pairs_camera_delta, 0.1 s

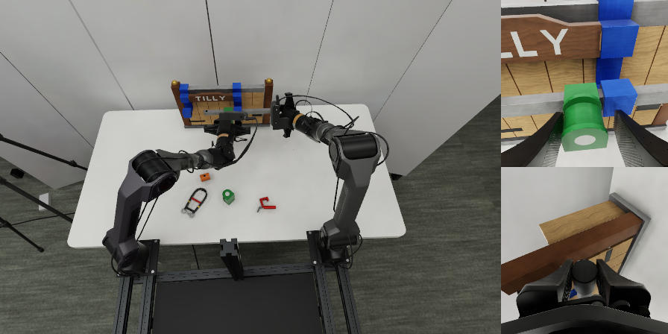R 97 -215 1007, -51 -44 74, 2 85 52, 26. L -78 -181 990, 4 -68 73, 100 5 -2, 46. Camera 936, 0 -47 -88

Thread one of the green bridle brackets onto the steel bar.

R: position x=-1 y=+0 z=+1 rotation rx=+0.0 ry=-0.4 rz=-0.1 grip=-3 | L: position x=+0 y=+0 z=+0 rotation rx=+0.0 ry=+0.0 rz=+0.1 grip=+5
